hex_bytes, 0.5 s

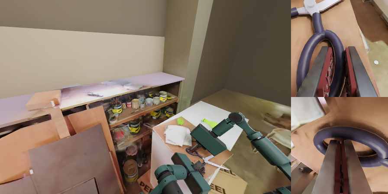R 276 534 379, -52 85 2, 69 44 -57, 0. L 265 540 268, 76 58 30, 36 1 -93, 9. Base. Camera 555, 0 45 89, 100 1 0

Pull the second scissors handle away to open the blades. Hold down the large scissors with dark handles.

7FE8048007F8801802FFF8038047FD800800800C64800800800
